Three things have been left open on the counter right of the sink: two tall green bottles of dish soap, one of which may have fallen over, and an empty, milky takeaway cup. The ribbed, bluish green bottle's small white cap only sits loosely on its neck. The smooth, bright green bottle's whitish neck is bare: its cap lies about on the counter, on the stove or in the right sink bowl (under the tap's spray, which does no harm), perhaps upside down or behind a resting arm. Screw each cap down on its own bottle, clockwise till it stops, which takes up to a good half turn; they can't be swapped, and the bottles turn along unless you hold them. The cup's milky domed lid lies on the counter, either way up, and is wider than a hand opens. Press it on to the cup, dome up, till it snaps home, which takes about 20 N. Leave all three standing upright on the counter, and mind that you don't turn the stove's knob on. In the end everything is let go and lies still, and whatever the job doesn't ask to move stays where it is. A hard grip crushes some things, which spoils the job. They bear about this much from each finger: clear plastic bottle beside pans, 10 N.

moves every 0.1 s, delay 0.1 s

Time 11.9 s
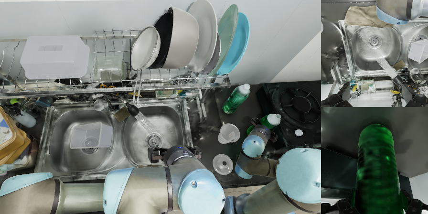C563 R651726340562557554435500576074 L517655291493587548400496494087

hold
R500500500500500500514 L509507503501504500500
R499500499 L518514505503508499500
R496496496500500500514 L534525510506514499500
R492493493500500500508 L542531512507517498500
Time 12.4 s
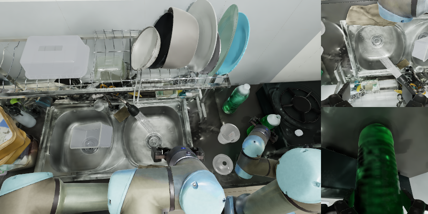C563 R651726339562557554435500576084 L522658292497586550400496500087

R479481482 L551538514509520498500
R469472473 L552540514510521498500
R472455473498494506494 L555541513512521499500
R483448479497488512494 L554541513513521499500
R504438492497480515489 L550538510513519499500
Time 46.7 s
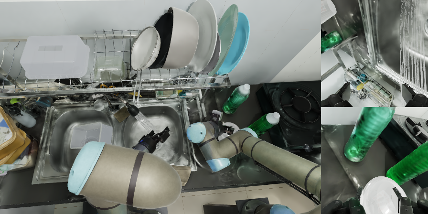C563 R598726337567566534572453449051 L514724331547549573425566504087

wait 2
R500504500
R500508500
R500507500500500500514
R500503500500500500511
R497490498500500500514
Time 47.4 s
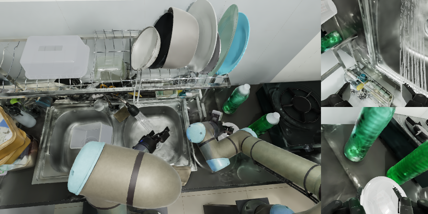C563 R598728337567566534572453449055 L514724331547549573425566504087

R494479497500500500506
R489464495500500500517
R487457494500500500515
R488461494500500500522
R491470496500500500511
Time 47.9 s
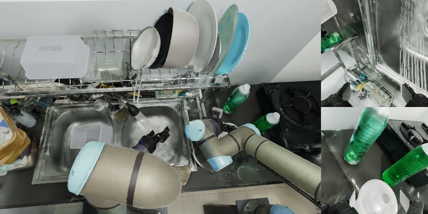C563 R595716335567566534572453449078 L514724331547549573425566504087

R496486498500500500508
R498493499
hold
hold
hold
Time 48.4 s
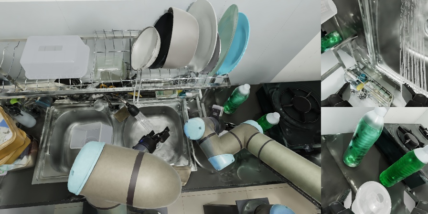C563 R593710334567566534572453449087 L514724331547549573425566504087

hold
hold
hold
hold
hold
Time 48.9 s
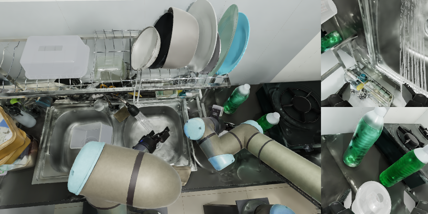C563 R593710334567566534572453449087 L514724331547549573425566504087

hold
hold
hold
hold
hold
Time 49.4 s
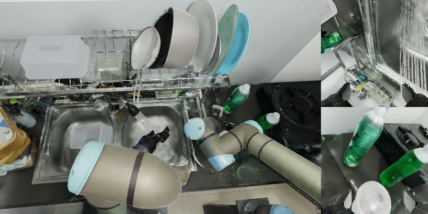C563 R593710334567566534572453449087 L514724331547549573425566504087

done
